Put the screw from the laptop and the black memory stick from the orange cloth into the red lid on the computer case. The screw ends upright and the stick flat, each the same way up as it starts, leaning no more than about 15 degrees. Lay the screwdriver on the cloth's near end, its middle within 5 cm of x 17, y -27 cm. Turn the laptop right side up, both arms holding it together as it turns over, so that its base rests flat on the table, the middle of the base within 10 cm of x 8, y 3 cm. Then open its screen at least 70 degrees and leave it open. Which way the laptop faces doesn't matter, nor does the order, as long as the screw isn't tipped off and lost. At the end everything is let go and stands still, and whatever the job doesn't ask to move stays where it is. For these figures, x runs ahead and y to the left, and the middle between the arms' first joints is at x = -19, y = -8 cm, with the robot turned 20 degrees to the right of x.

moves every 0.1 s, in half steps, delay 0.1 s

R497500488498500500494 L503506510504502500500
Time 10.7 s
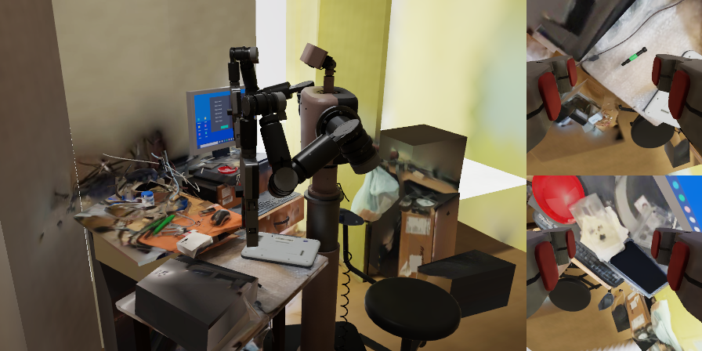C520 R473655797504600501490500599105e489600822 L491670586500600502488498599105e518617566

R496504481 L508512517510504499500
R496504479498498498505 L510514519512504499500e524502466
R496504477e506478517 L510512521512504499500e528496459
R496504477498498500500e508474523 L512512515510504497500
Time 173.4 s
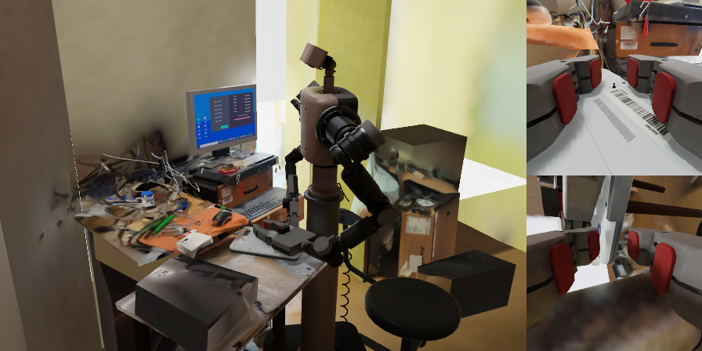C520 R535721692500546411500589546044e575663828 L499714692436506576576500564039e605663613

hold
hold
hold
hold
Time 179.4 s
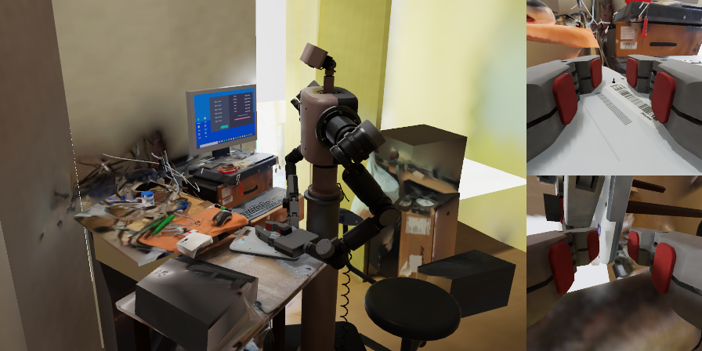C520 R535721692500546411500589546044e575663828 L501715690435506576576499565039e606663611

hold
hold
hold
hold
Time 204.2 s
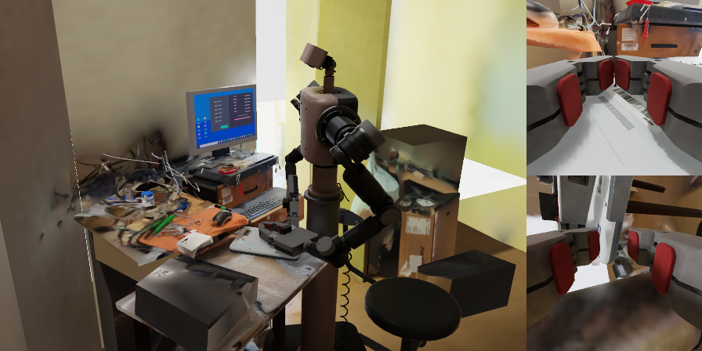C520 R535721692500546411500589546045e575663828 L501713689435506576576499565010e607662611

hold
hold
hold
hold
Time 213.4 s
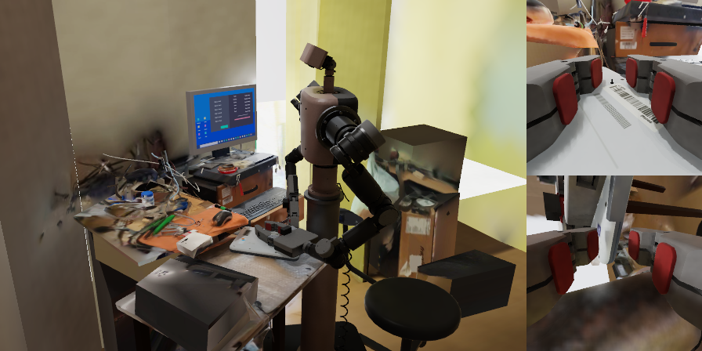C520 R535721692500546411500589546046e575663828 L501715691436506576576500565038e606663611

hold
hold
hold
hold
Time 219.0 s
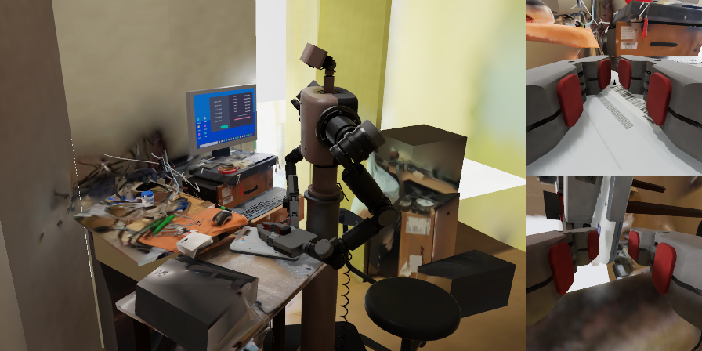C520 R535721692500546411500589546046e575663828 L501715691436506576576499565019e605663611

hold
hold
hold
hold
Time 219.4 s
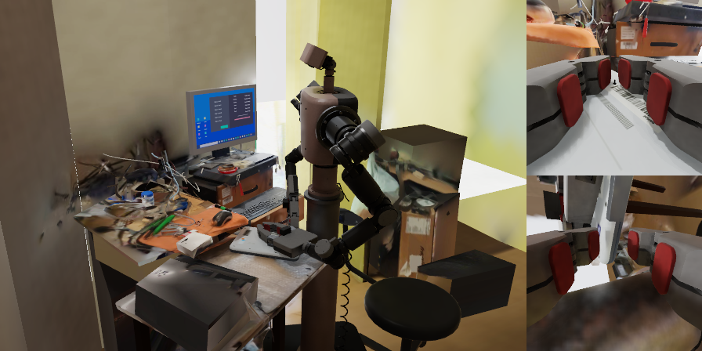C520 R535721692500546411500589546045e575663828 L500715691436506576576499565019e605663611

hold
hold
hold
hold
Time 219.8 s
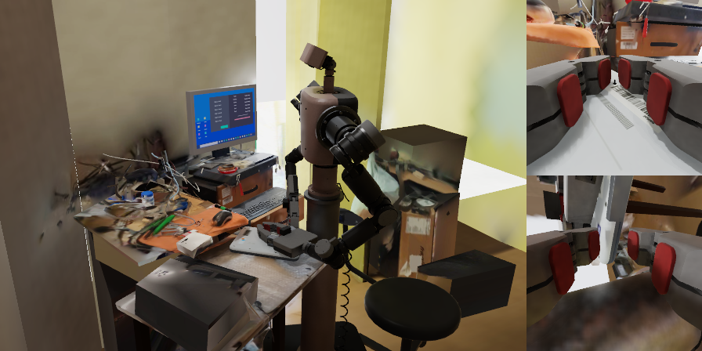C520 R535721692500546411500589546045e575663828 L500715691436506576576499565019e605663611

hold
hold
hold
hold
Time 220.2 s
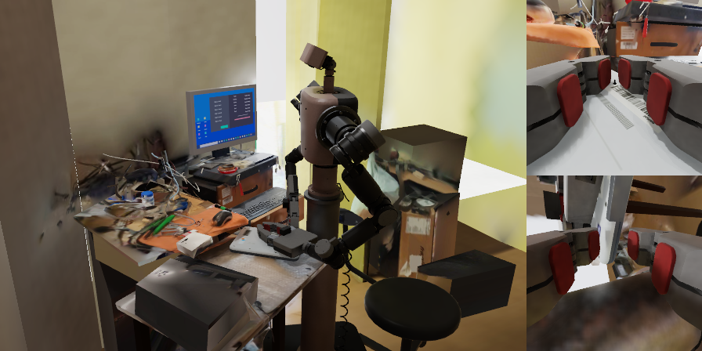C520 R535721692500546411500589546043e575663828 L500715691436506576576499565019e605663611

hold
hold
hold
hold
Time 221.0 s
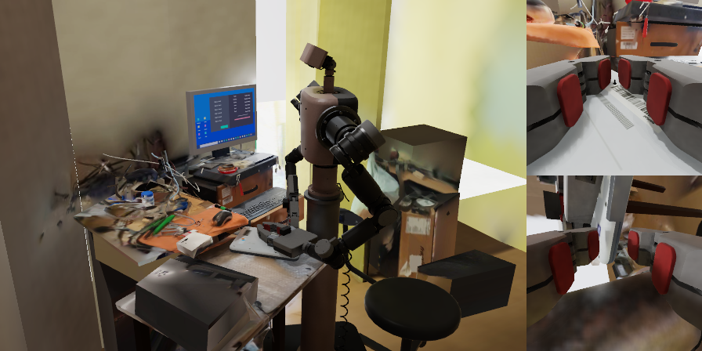C520 R535721692500546411500589546044e575663828 L500715691436506576576499565019e605663611

hold
hold
hold
hold
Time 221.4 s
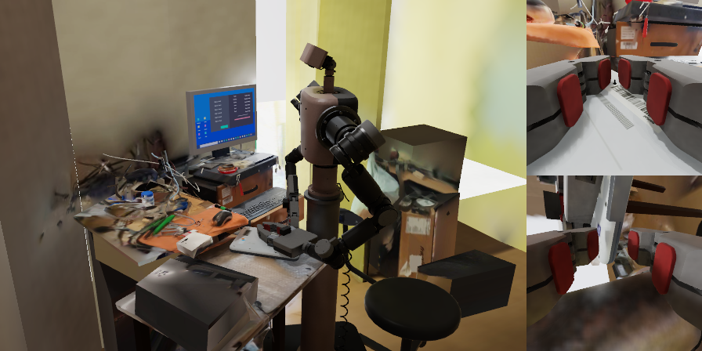C520 R535721692500546411500589546044e575663828 L500715691436506576576499565019e605663611

hold
hold
hold
hold
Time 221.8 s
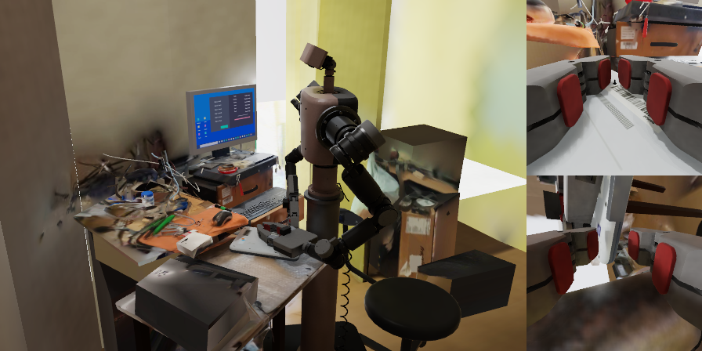C520 R535721692500546411500589546046e575663828 L500715691436506576576499565019e605663611

hold
hold
hold
hold
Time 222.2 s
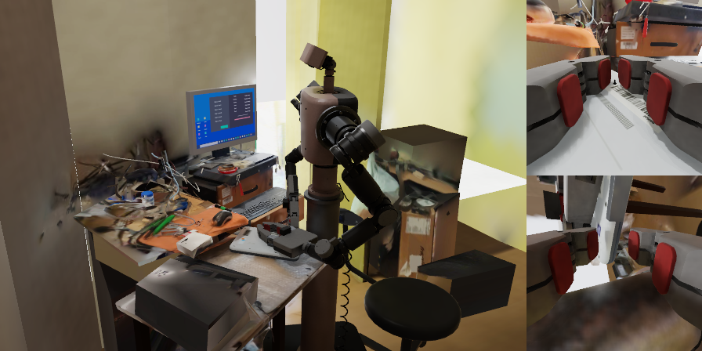C520 R535721692500546411500589546046e575663828 L500715691436506576576499565019e605663611

hold
hold
hold
hold
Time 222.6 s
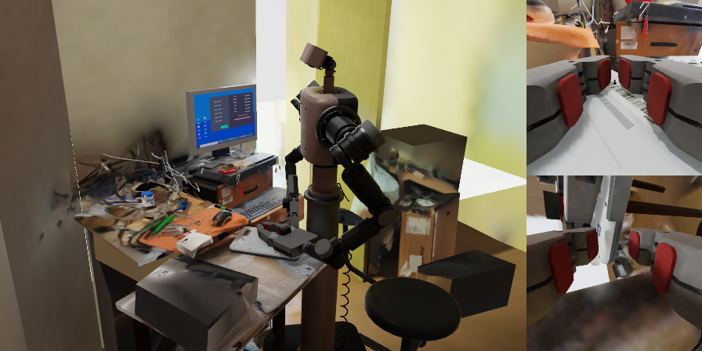C520 R535721692500546411500589546046e575663828 L500715691436506576576499565019e605663611

hold
hold
hold
hold
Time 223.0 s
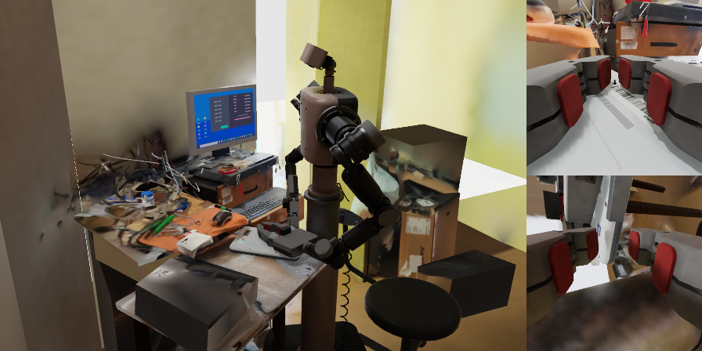C520 R535721692500546411500589546046e575663828 L500715691436506576576499565019e605663611

hold
hold
hold
hold
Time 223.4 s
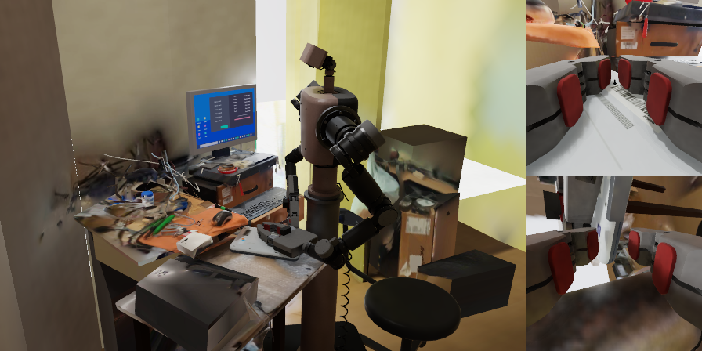C520 R535721692500546411500589546046e575663828 L500715691436506576576499565019e605663611

hold
hold
hold
hold
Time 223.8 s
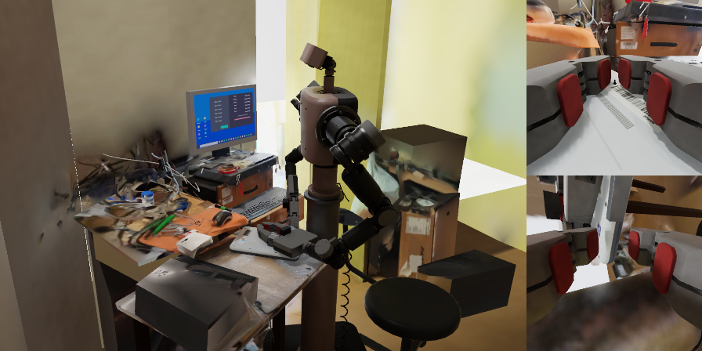C520 R535721692500546411500589546046e575663828 L500715691436506576576499565019e605663611

hold
L502500498
L502498496
L502498496
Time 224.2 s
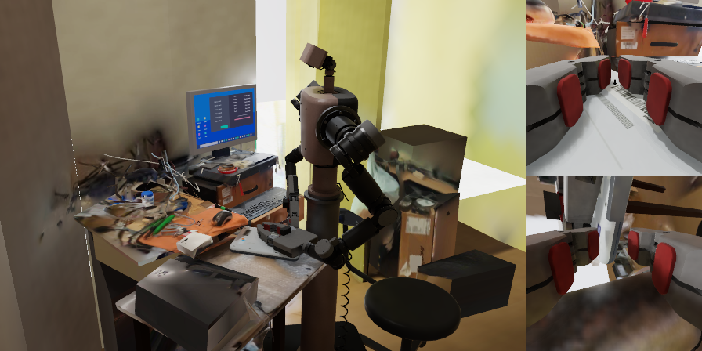C520 R535721692500546411500589546046e575663828 L500715691435506576576499565019e605663611

L504502498
hold
hold
hold
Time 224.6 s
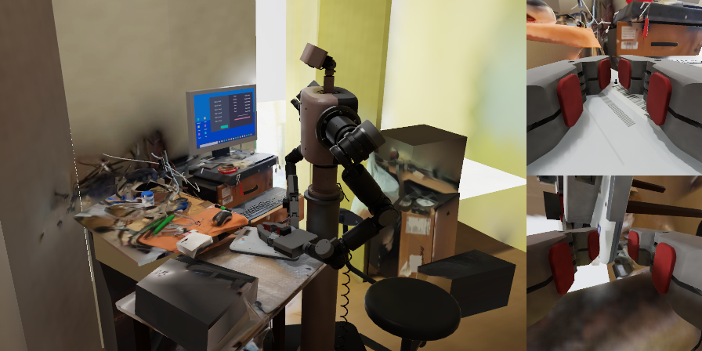C520 R535721692500546411500589546044e575663828 L501715690435506576576499565020e605663611

hold
hold
hold
hold
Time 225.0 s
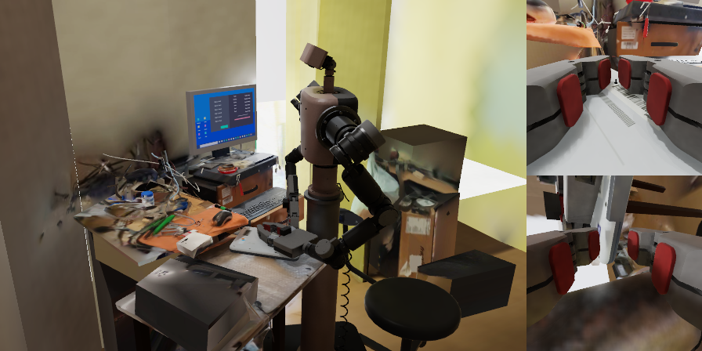C520 R535721692500546411500589546043e575663828 L501715690435506576576499565019e605663611

hold
hold
hold
hold
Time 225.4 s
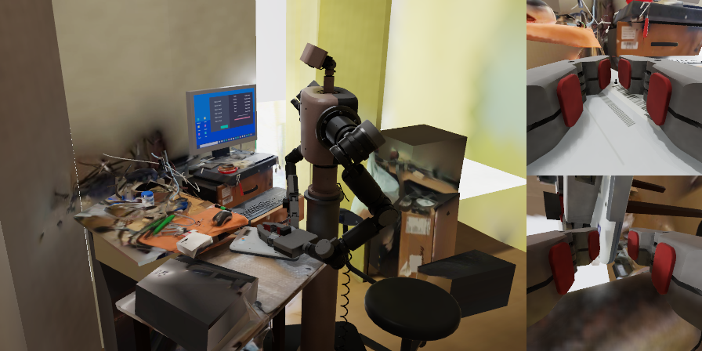C520 R535721692500546411500589546044e575663828 L501715690435506576576499565019e605663611

hold
hold
hold
hold
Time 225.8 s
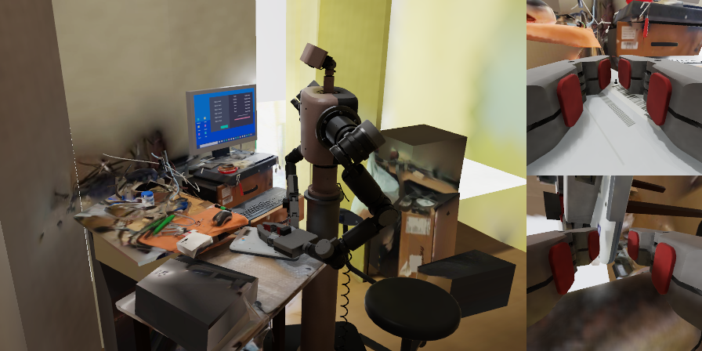C520 R535721692500546411500589546044e575663828 L501715690435506576576499565019e605663611

hold
hold
hold
hold
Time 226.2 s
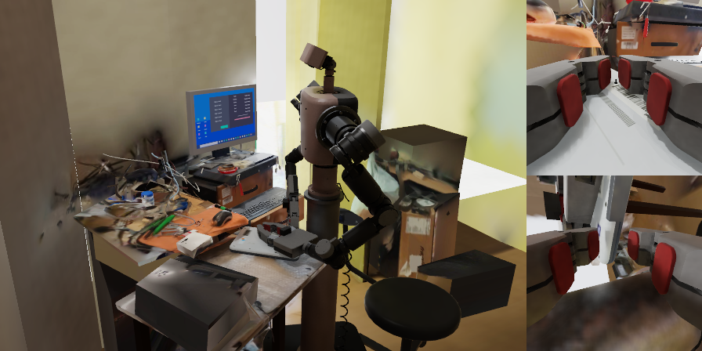C520 R535721692500546411500589546044e575663828 L501715690435506576576499565019e605663611

hold
hold
hold
hold
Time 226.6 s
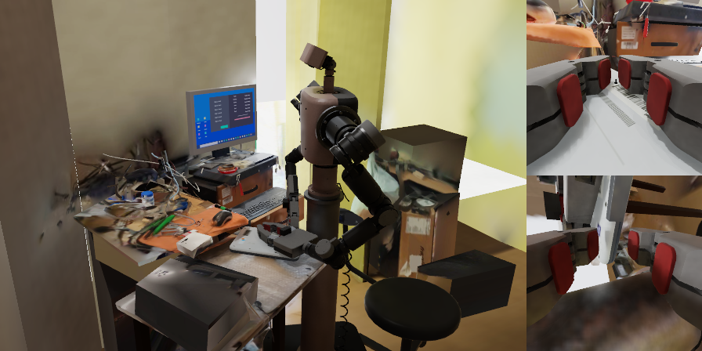C520 R535721692500546411500589546044e575663828 L501715690435506576576499565019e605663611

hold
hold
hold
hold
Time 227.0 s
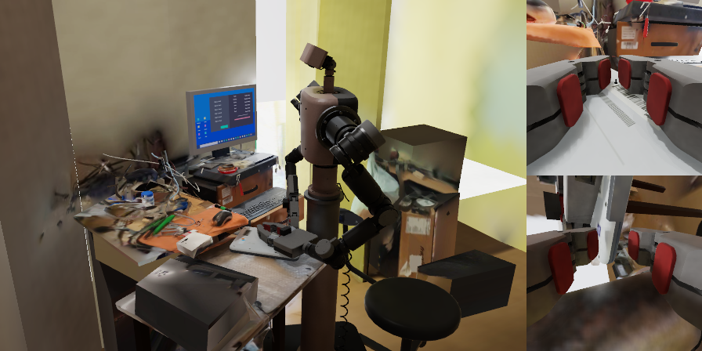C520 R535721692500546411500589546046e575663828 L501715690435506576576499565019e605663611

hold
hold
hold
hold
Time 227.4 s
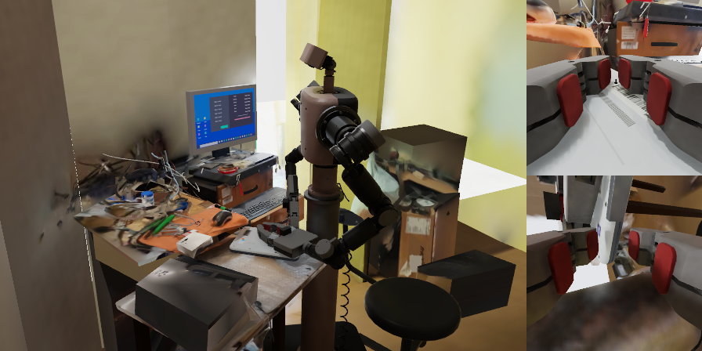C520 R535721692500546411500589546046e575663828 L501715690435506576576499565019e605663611

hold
hold
hold
hold
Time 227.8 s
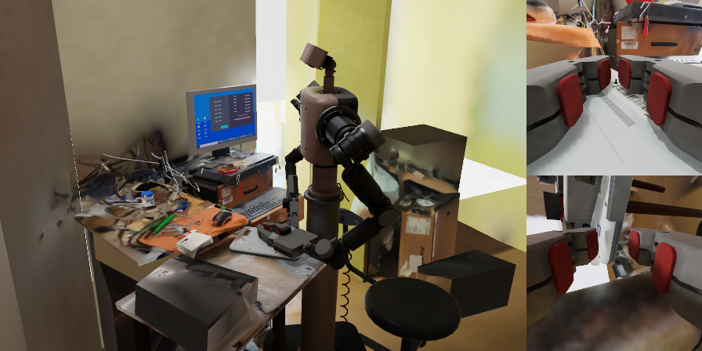C520 R535721692500546411500589546046e575663828 L501715690435506576576499565019e605663611

hold
hold
hold
hold
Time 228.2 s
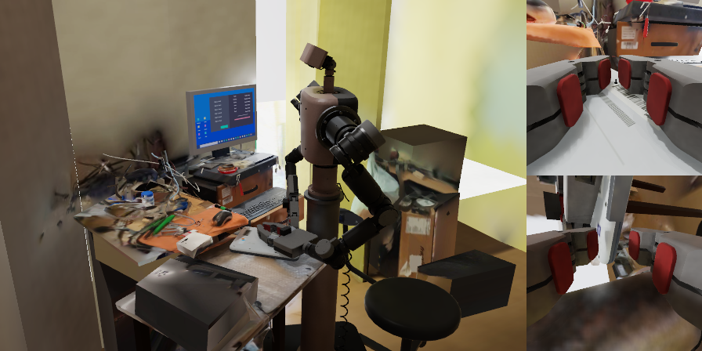C520 R535721692500546411500589546046e575663828 L501715690435506576576499565019e605663611

hold
hold
hold
hold
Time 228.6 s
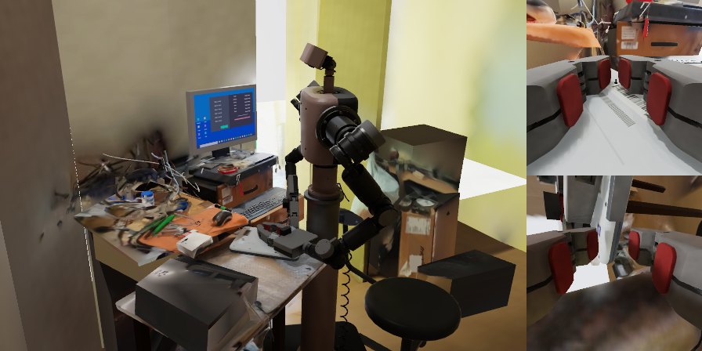C520 R535721692500546411500589546046e575663828 L501715690435506576576499565019e605663611

hold
hold
hold
hold
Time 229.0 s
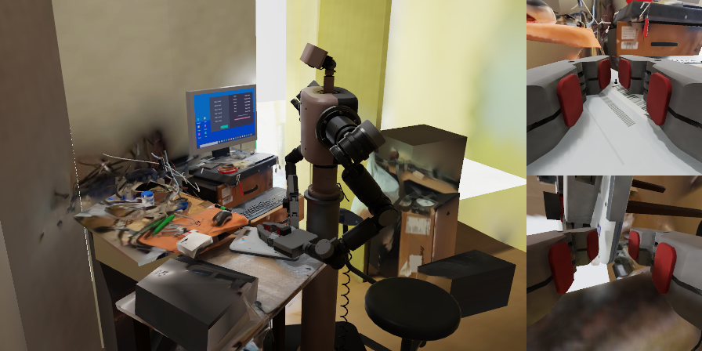C520 R535721692500546411500589546046e575663828 L501715690435506576576499565019e605663611

hold
hold
hold
hold
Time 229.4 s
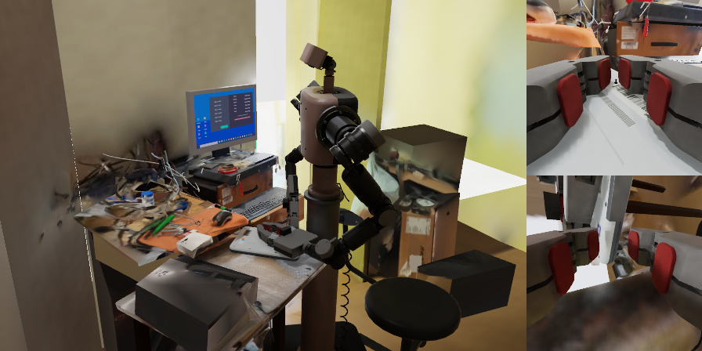C520 R535721692500546411500589546046e575663828 L501715690435506576576499565019e605663611

hold
hold
hold
hold
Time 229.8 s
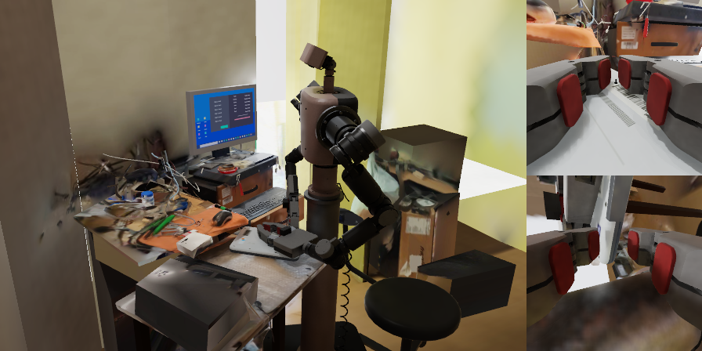C520 R535721692500546411500589546045e575663828 L501715690435506576576499565019e605663611

hold
hold
hold
hold
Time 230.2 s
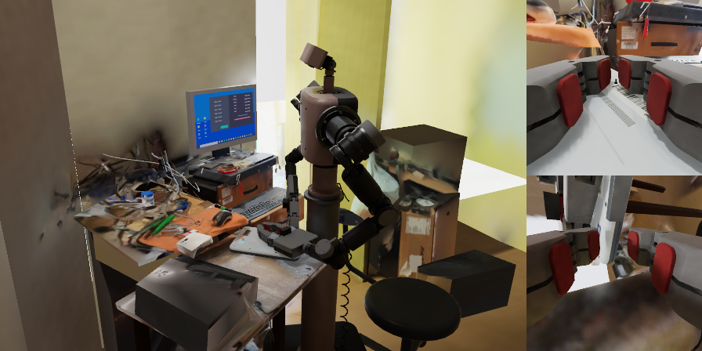C520 R535721692500546411500589546045e575663828 L501715690435506576576499565019e605663611

hold
L502500500500500500493
L500500500500500500493
hold
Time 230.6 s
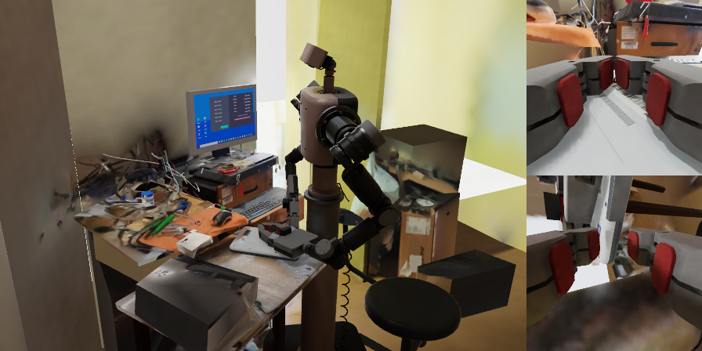C520 R535721692500546411500589546043e575663828 L501715690435506576576499565013e605663611

hold
hold
hold
hold
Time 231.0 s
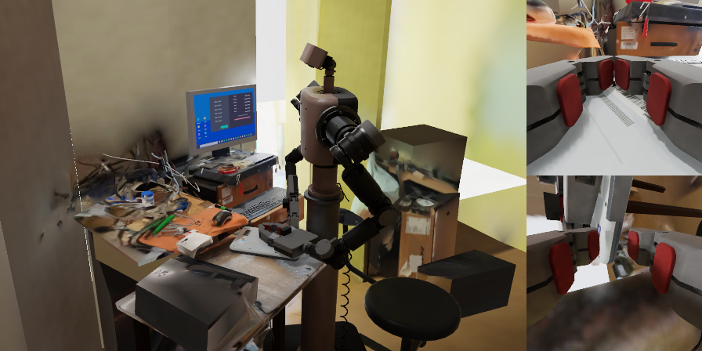C520 R535721692500546411500589546044e575663828 L501715690435506576576499565011e605663611

hold
hold
hold
hold
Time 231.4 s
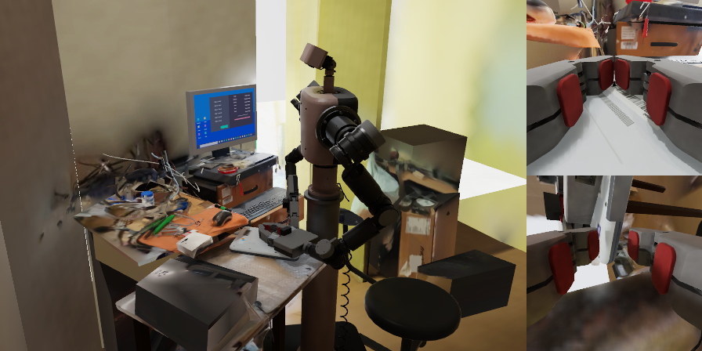C520 R535721692500546411500589546044e575663828 L501715690435506576576499565011e605663611

hold
hold
hold
hold
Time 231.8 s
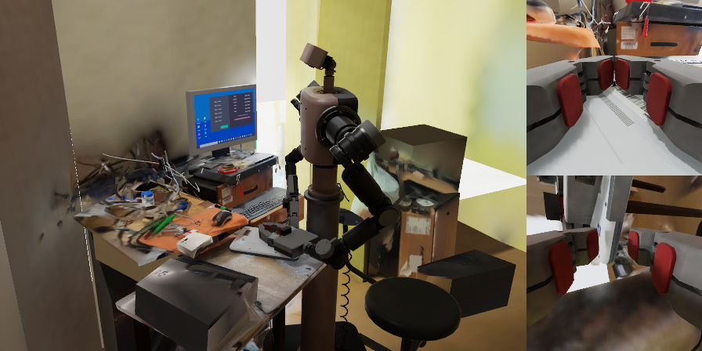C520 R535721692500546411500589546044e575663828 L501715690435506576576499565011e605663611

hold
hold
hold
hold
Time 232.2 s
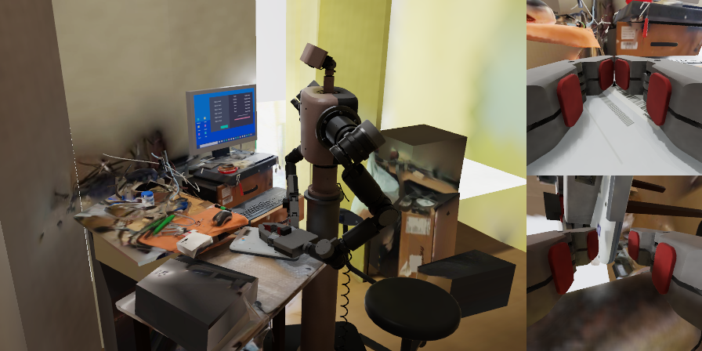C520 R535721692500546411500589546045e575663828 L501715690435506576576499565011e605663611

hold
hold
hold
hold
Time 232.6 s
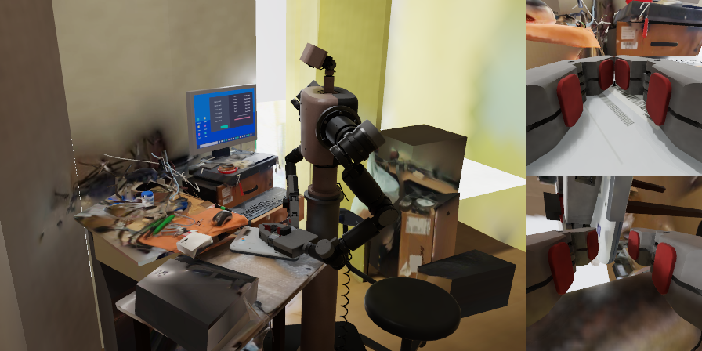C520 R535721692500546411500589546046e575663828 L501715690435506576576499565011e605663611

hold
hold
hold
hold
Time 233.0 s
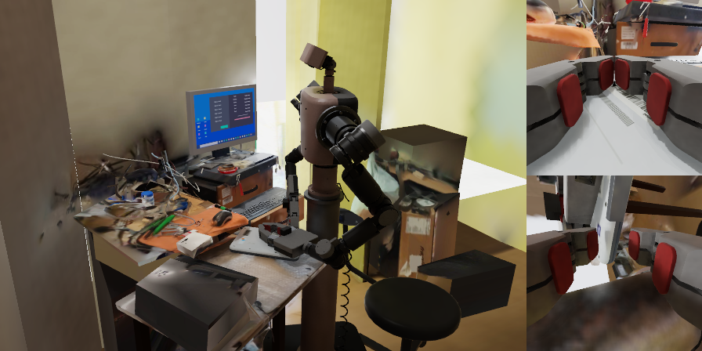C520 R535721692500546411500589546046e575663828 L501715690435506576576499565011e605663611

hold
hold
hold
hold
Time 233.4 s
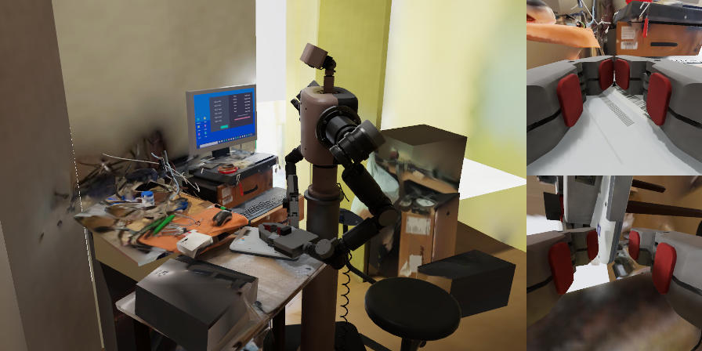C520 R535721692500546411500589546046e575663828 L501715690435506576576499565011e605663611

hold
hold
hold
hold
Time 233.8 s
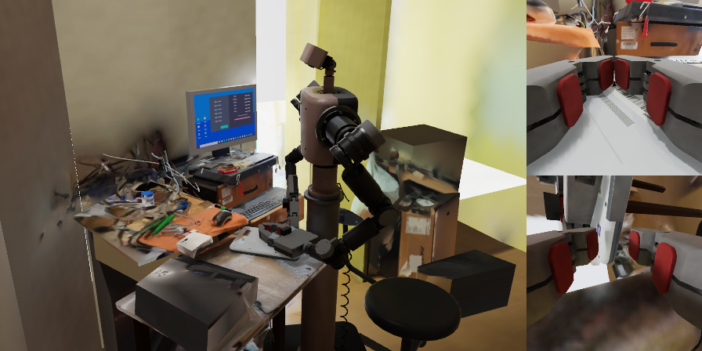C520 R535721692500546411500589546047e575663828 L501715690435506576576499565011e605663611

hold
hold
hold
hold
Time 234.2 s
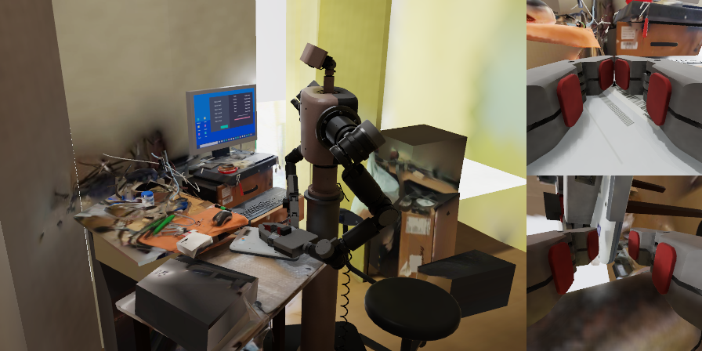C520 R535721692500546411500589546046e575663828 L501715690435506576576499565011e605663611

hold
hold
hold
L502498500
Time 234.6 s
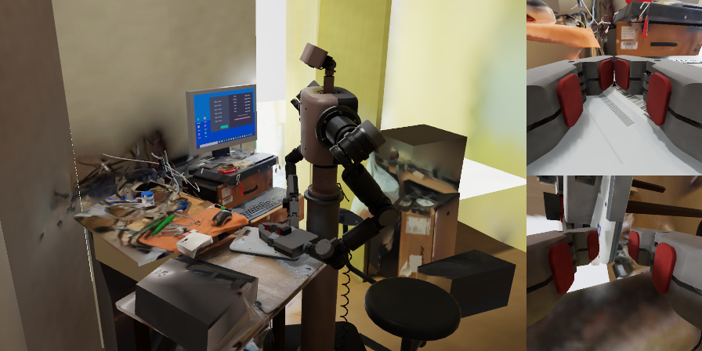C520 R535721692500546411500589546045e575663828 L501715690435506576576499565011e605663611

L500494500
L500490500
L500490500
L502494500
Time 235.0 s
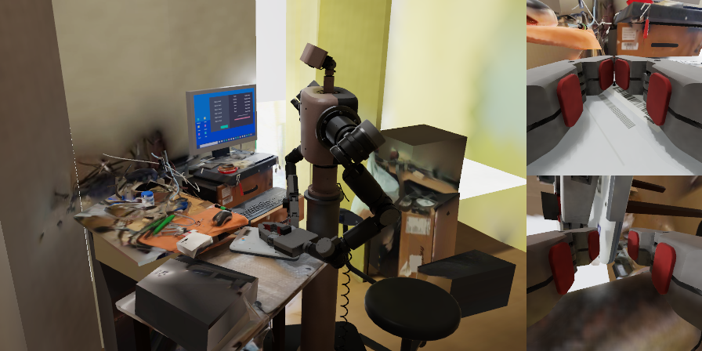C520 R535721692500546411500589546045e575663828 L501714690435506576576499565011e606663611

hold
hold
hold
hold
